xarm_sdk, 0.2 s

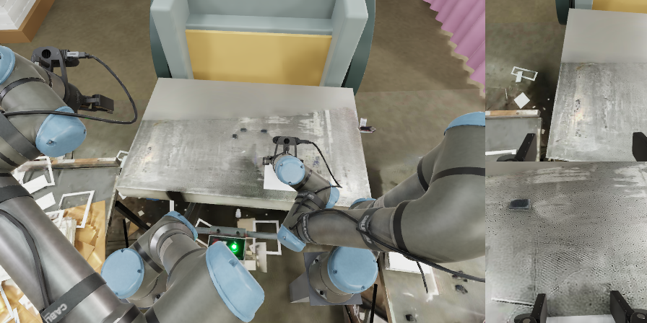R 412 -166 77, 60 -7 -80, -11 -99 0, 62. L 371 363 431, 48 1 -88, 1 -100 -1, 88. Camera -105 -29 972, 50 1 -87, -2 -100 -2
right.set_servo_cartesian([411.8, -166.0, 77.2, 180.0, -37.2, -6.4])
right.set_gripper_position(605)
left.set_servo_cartesian([371.1, 363.2, 430.6, -179.5, -28.7, 0.4])
left.set_gripper_position(850)

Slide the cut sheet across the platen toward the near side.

right.set_servo_cartesian([399.9, -165.3, 76.2, 179.8, -36.9, -6.3])
right.set_gripper_position(598)
